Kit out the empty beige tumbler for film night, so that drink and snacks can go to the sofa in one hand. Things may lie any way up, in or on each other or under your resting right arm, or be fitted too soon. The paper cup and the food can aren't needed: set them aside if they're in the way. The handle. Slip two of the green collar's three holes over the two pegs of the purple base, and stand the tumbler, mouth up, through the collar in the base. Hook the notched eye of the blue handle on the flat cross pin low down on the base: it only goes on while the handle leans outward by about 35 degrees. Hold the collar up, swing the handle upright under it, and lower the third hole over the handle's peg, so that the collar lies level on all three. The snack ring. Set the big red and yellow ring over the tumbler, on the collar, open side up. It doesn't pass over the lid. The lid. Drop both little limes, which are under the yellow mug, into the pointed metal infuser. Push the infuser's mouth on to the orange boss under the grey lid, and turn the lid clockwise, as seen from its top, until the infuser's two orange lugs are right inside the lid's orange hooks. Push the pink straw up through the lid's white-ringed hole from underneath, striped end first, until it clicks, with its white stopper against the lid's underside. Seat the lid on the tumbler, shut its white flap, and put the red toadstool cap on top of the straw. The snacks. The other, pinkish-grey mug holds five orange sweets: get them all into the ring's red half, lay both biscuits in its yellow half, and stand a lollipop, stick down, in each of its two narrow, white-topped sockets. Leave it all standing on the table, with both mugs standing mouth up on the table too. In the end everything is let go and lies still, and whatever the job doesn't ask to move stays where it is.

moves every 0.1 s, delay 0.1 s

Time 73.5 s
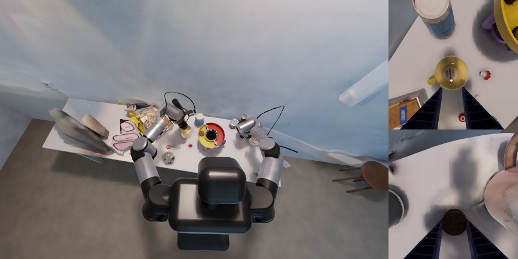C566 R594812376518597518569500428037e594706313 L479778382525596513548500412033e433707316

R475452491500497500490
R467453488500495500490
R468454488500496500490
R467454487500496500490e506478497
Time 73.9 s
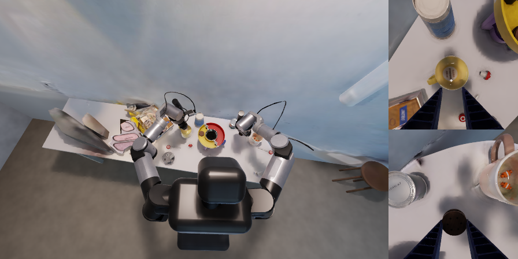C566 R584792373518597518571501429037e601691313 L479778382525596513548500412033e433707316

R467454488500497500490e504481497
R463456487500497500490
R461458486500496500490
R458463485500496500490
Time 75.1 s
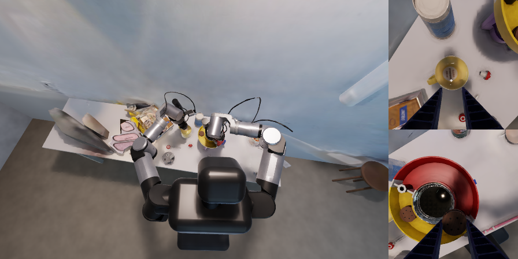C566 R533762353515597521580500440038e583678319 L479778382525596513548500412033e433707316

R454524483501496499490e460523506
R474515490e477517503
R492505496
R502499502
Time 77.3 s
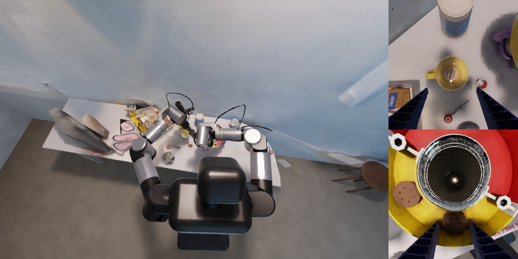C566 R517780349515597521582500443048e569689321 L480778382519596520575499433086e432707316

R502461501499501503500 L501501498499474500510
R506457506499505514500 L502501498500473501500
R510465507497508523500 L503502497500474501500
R516472506496509526500 L503505498499475500500
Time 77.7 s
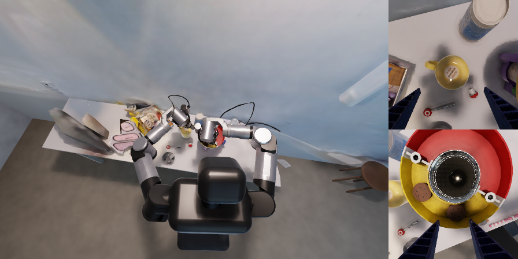C566 R518766350502598519578510439048e579684319 L480779381509596525595499469102e434708316

R513473504496509527500e566511477 L502510499499474500500e515512501
R514474505496509527500e560515472 L501517499499473501500e517516501
R513474506496509527500 L501523497499472500500
R514474507496510527500 L499527498499472501500
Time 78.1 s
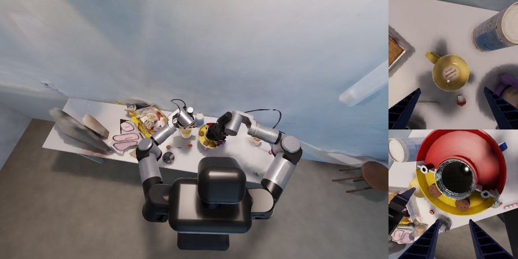C566 R524755353466593516561534428048e605687310 L481784381499596526600499508102e440713316

R515473507496510527500 L499529498499473501500
R516474507496510526500 L499518498499485501500
R516474508496510526500 L498506499500496500500
R517474509495510527500
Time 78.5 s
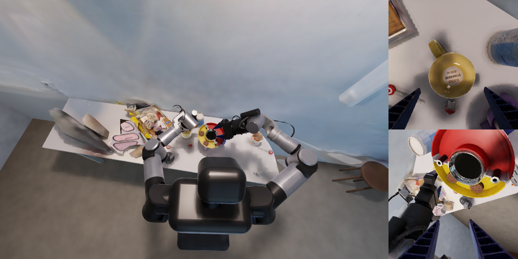C566 R529743355435574517534549420048e621691296 L481792380491597524593500536102e446717316

R518475510495511527500
R518475510496511526500
R517475509496510526500
R517474509495510526500e505533476
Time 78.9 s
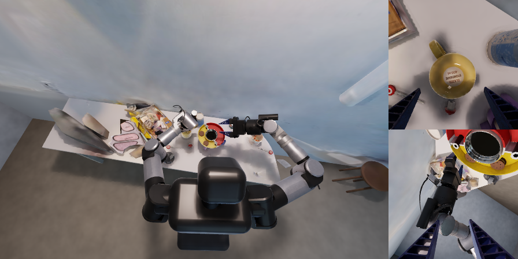C566 R535733358416549523506552415048e627697286 L481792380491597524593500536102e445717316

R517474509495511527500e502536477
R511484505498506516500
R505498502499502504500
hold
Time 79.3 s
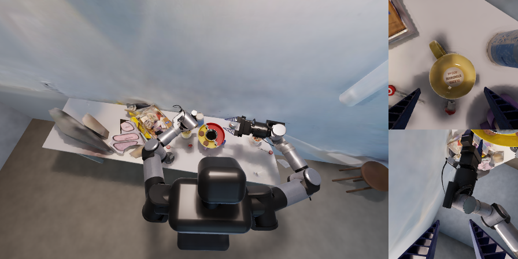C566 R541723361408521532480545413048e629709278 L481792380491597524593500536102e446717316

hold
hold
R500500500500500500540 L500513504497497504500
R500500500500500500540 L499526508494495507500
R500500500500500500540 L498528507495496505500
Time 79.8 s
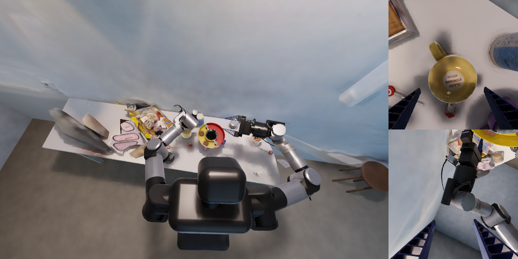C566 R541723361408521532480545413061e629709278 L480794381489597523593502538102e449717317

R500500500500500500522 L492524506499497503500
R500500500500500500510 L493514502
L498504499
hold
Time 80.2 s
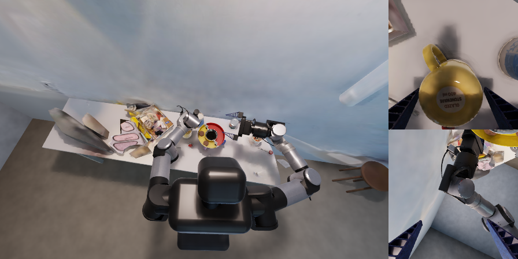C566 R541723361408521532479545413102e629709278 L480804383484597519591507541102e462717317

hold
hold
L500500499499500500460
L500500500499500500460
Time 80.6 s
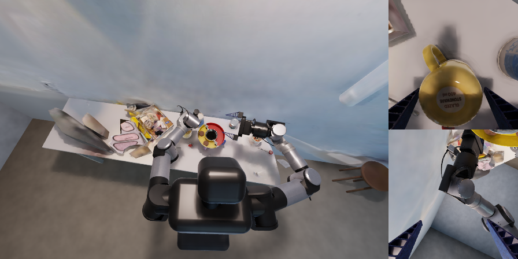C566 R541723361408521532479545413102e629709278 L479804383484597519591508541096e461717317

L501500500500500500460
L501500500500500500460
L501500500500501500460
L500500500500500500460
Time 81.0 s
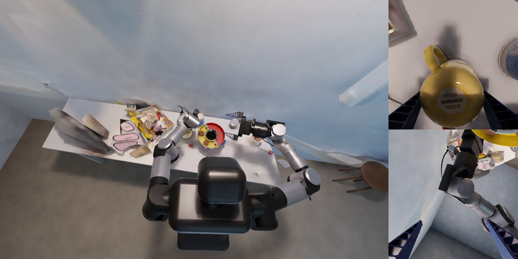C566 R541723361408521532479545413102e629709278 L479804383483597518591508541084e462717317

L501480500
L501460500
L505445502498499493490
L510441500496498486490
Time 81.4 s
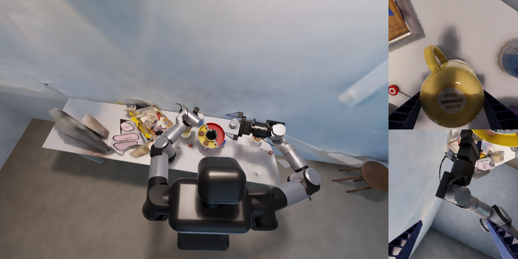C566 R541723361408521532479545413102e629709278 L479794382484597516590508542084e457713319

L509439500493495481490
L512439499491494477490
L517440497491493475490
L519443495490492474490
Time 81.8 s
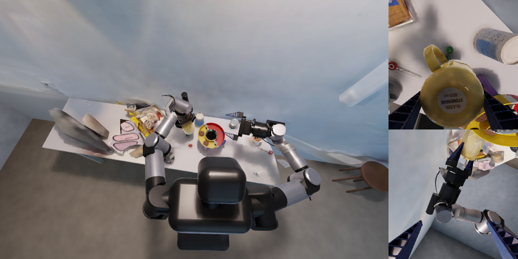C566 R541723361408521532479545413102e629709278 L483770381511599505587488549084e450704321

L527450492489492473490
L529454491489491473490
L534460488489492473490
L536462487489492472490
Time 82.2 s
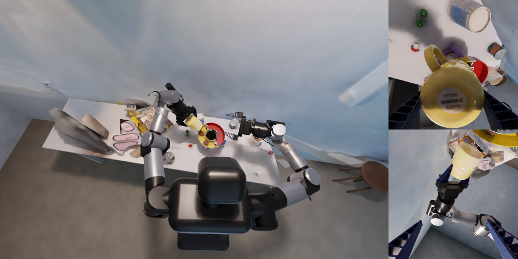C566 R541723361408521532479545413102e629709278 L495751376548588493571466562084e448698322

L537465486489493472490
L536464486489493473490
L536466487489493473490
L536468487490493472490e486534487
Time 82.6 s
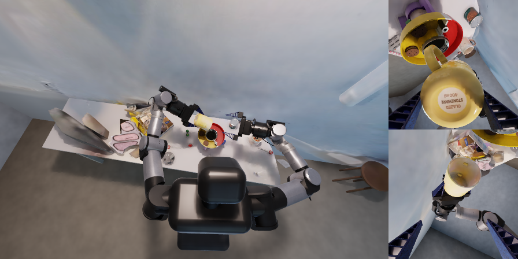C566 R541723361408521532479545413102e629709278 L509737371578561487547456576084e444706319

L532474488489492472490e487539483
L528480488489493474490
L516489492494496484490
L505494497499499494490
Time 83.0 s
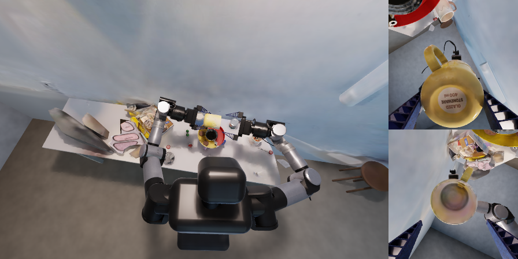C566 R541723361408521532479545413102e629709278 L522728366595528490523456587084e440720314

L500495501
L501495501
L501495501
L501495501
L501495501
L501495501
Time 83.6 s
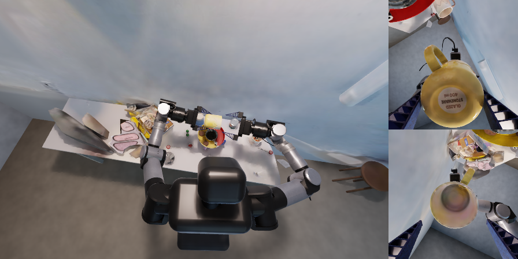C566 R541723361408521532479545413102e629709278 L522728366596526490521456587084e440722313

L501497500
hold
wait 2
R490503506502498499500
R481507511503495498500
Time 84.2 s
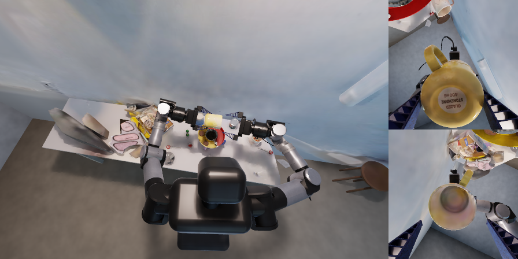C566 R540724361408521532480545413102e628709279 L522727366596525490521455587084e440722313

R479506510502495498500
R481505509
R482505507
R482505505
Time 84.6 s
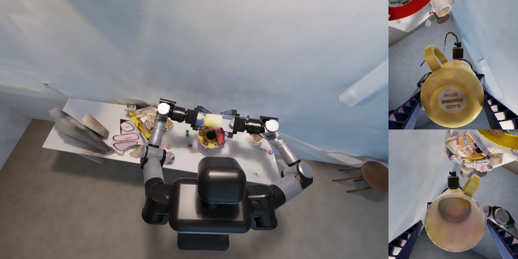C566 R532726365407522528485548413102e623712286 L522727366596525490521455587084e440722313

R490502503
R497500501
hold
hold
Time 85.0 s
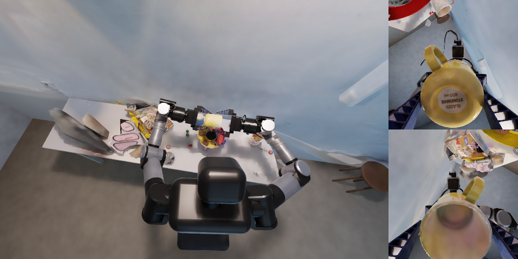C566 R529727366407522528485548413102e622713288 L522727366596525490521455587084e440722313

R500501500500500500460
R500501500500500500460
R500501500500500500460
R500500501500500500460
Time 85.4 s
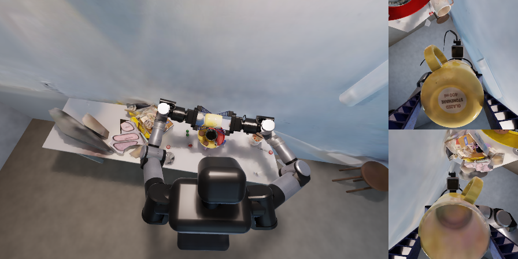C566 R529727366407522528485548413083e622713288 L522727366596525490520455587084e440722313

R500500501501500500460
R500500500500500500460
hold
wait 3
L500500500500500500520
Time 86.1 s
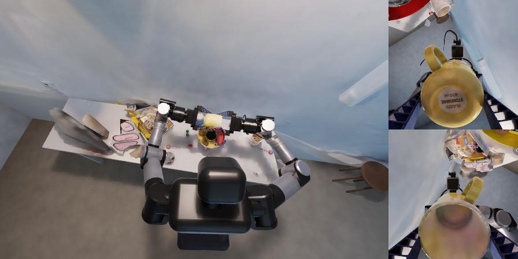C566 R529727366407522528485548413083e622713288 L522727366596525490520455587084e440722313

L500500500500500500520
L500500500500500500517
R501498501
R501498501 L499502501
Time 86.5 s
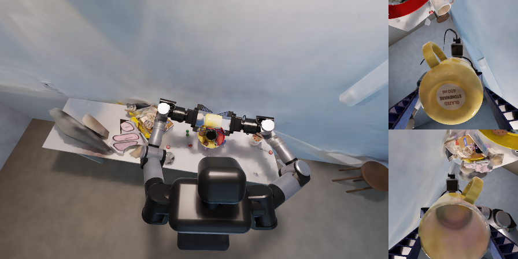C566 R529728366407523528486548413083e622713288 L522726366596524490520455587102e440722313

R500498500
R500498500
R500498500
R500498500
R500498500 L483494502
R500498500 L466488504
R518513503499500489490 L457496506504501506500
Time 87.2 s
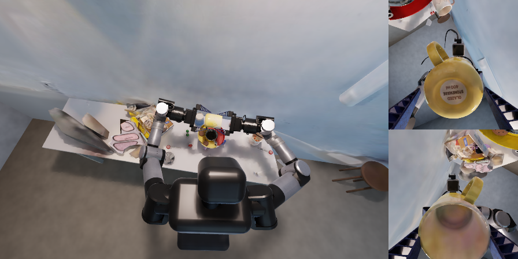C566 R529727366407522528485548413083e622712288 L518725366596525490521455587102e439720313

R536527506497500478490 L457508505508503512500
R546532510497501474490 L470525505512504518500
R544532508497500474490 L483536503513505521500
R545533509497500474490 L491541500514506522500
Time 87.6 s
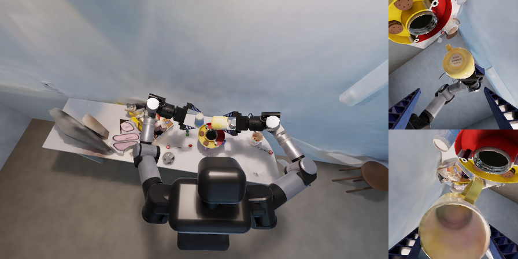C566 R543738368417550526499546411083e624702290 L503732368589544491533449579102e433713314

R545532509497501475490 L491540501515506522500
R544533508496501475490 L492541501515506522500
R543534507496500474490 L491541501515506522500e490498496
R541535506497499475490 L491543501515506522500e490500496
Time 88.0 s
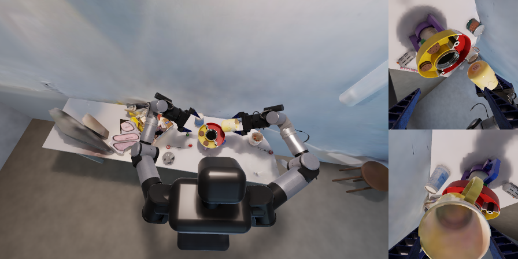C566 R561752371442578523515538409083e622695294 L499749369570571497556448565102e432713314

R539537504497498475490e488502514 L490546501514506522500
R537540502496498475490e486506515 L493549500513506521500
R534540502496498476490 L493551502513505521500
R525542499497496475490 L498531499508504511500
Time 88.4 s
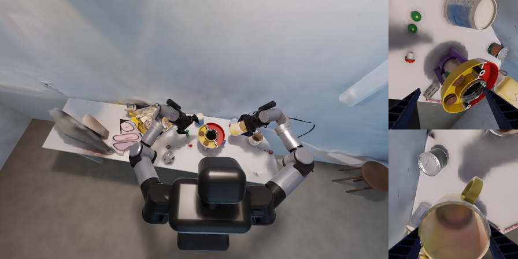C566 R578768372473595517529525408083e617695300 L494768371544589510575457550102e429714312

R516544496497495474490 L502509497502502502500
R496544491497492474490
R485543490498491474490
R484541492499492482490
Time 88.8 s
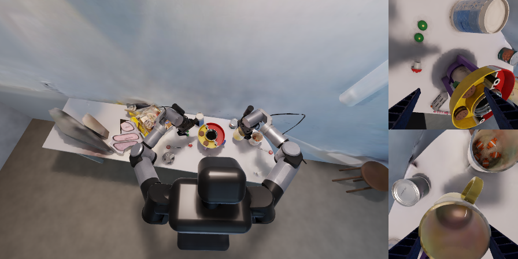C566 R582786370509599512542508409083e608699307 L494774370539591513579460546102e430716311

R492540495500495489490
R502530499500499494490e487521501
R501520498e493517499
R503508501
